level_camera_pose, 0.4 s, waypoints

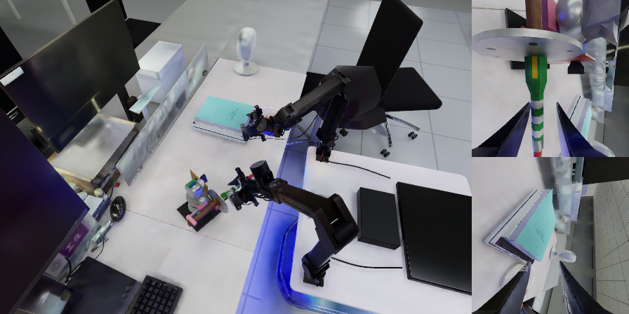R 65 836 872, -57 38 73, -23 -93 29, 44. L -10 906 553, -72 63 29, -44 -74 51, 40. Camera 1023, 0 79 62, 100 0 0
R516709468443538573477407529044 L498727388428563529456426551040

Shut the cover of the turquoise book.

R516709468443537574477407529045 L505719384429565527454428553041
